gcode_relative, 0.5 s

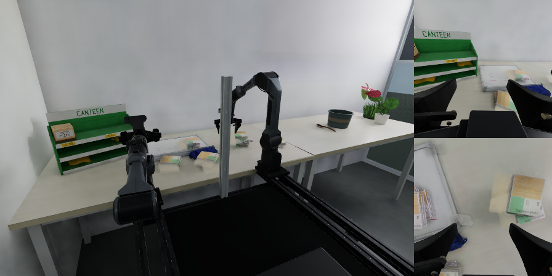R 338 -243 114, 27 -10 -96, -29 -96 2, 99. L 169 275 213, 98 -9 -18, -9 -100 2, 100. Camera -714 328 519, 86 -36 -36, -38 -93 1

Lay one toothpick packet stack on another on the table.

T1 G91 G1 X8.2 Y-91.8 Z2.9 A-0.3 B-0.2 C-7.1 S99.6
